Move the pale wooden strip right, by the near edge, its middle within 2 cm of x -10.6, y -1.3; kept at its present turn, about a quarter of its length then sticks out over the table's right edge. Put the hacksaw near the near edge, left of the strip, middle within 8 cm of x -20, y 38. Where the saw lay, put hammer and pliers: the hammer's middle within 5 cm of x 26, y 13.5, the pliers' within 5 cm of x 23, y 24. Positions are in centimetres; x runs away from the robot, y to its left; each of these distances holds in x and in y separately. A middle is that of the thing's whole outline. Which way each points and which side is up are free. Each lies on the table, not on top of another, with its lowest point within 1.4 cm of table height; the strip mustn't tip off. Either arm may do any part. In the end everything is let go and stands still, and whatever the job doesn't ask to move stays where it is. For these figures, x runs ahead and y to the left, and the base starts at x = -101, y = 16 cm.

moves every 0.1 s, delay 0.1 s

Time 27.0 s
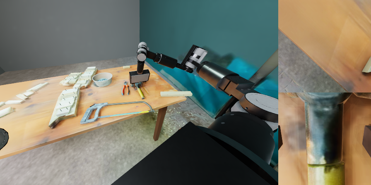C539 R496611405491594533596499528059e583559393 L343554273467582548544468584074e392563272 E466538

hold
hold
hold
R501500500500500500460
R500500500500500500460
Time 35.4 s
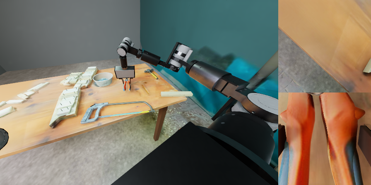C539 R475602417497594534600499509052e558554387 L343554272467582548544468584074e392563272 E466538

R531497550500497500490
R532499550500497500490
R532499551500497500490
R533499551500498500490
R532499550500497500490
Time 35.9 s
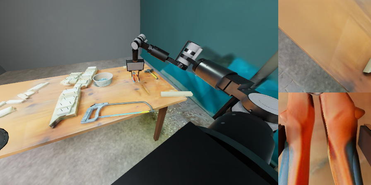C539 R492601445495594534599499515052e571552390 L343554273467582548544468584074e392563272 E466538

R532501550
R532503550500498501490
R520513532
R511522516
R505514506
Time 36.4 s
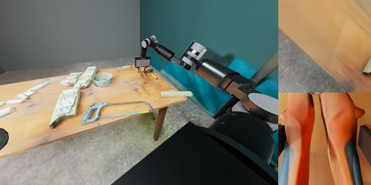C539 R505606465493594534598501519052e577553391 L343554273467582548544468584074e392563272 E466538

R502503501
hold
hold
R500506500
R500512500
R500512500
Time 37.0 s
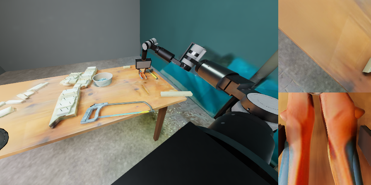C539 R506609465493594534598500519052e578555392 L343554273467582548544468584074e392563272 E466538

R500510500
R500505500
hold
hold
hold
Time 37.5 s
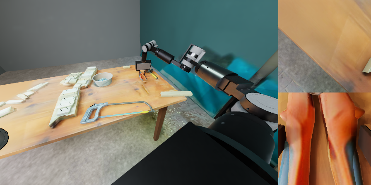C539 R506612465493594534598500519052e578557392 L343554273467582548544468584074e392563272 E466538

R500500500500500500522
R500500500500500500522
R500500500500500500514
hold
R500486500
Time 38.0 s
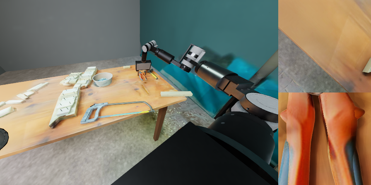C539 R506612465493594534598500519073e578555392 L343554273467582548544468584074e392563272 E466538

R500473500
R501458496
R503447492
R510452479
R516462467
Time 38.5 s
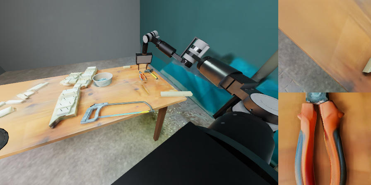C539 R507593462493594534598500519073e578548391 L343554272467582548544468584074e392563272 E466538

R517473471
R514481475
R507491487
R502498499
hold
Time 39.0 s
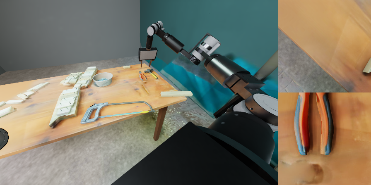C539 R513582450493594534598500519073e588544391 L343554273467582548544468584074e392563272 E466538

hold
hold
hold
hold
hold
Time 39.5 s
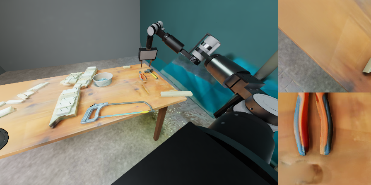C539 R513582450493594534598500519073e589544391 L343554273467582548544468584074e392563272 E466538

hold
hold
hold
hold
hold
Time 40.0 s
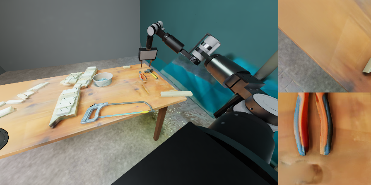C539 R513582450493594534598500519073e589544391 L343554273467582548544468584074e392563272 E466538

hold
hold
hold
hold
hold
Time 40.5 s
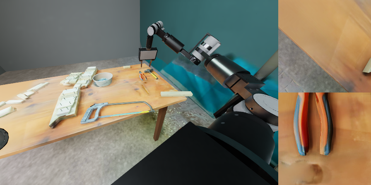C539 R513582450493594534598500519073e589544391 L343554273467582548544468584074e392563272 E466538

done
